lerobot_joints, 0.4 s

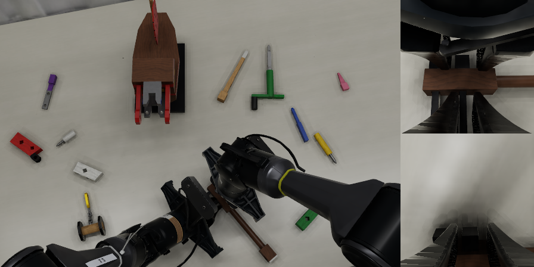R joints 43 114 -64 1 44 102, 254 -68 18, 0 1 -100, -87 -49 0, 25. L joints -51 113 -35 16 -30 -7, 229 -27 18, 35 -63 -69, -87 -49 0, 13. Camera 76 18 904, 33 -4 -94, -13 -99 0
{"right_j1.pos": 42.7, "right_j2.pos": 114.2, "right_j3.pos": -63.6, "right_j4.pos": 1.1, "right_j5.pos": 44.5, "right_j6.pos": 101.8, "right_grip.pos": 25, "left_j1.pos": -50.6, "left_j2.pos": 113.1, "left_j3.pos": -34.8, "left_j4.pos": 16.2, "left_j5.pos": -30.4, "left_j6.pos": -7.4, "left_grip.pos": 13}

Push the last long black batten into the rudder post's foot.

{"right_j1.pos": 42.7, "right_j2.pos": 113.9, "right_j3.pos": -63.5, "right_j4.pos": 1.0, "right_j5.pos": 45.1, "right_j6.pos": 101.8, "right_grip.pos": 16, "left_j1.pos": -50.6, "left_j2.pos": 113.1, "left_j3.pos": -34.8, "left_j4.pos": 16.2, "left_j5.pos": -30.4, "left_j6.pos": -7.4, "left_grip.pos": 13}
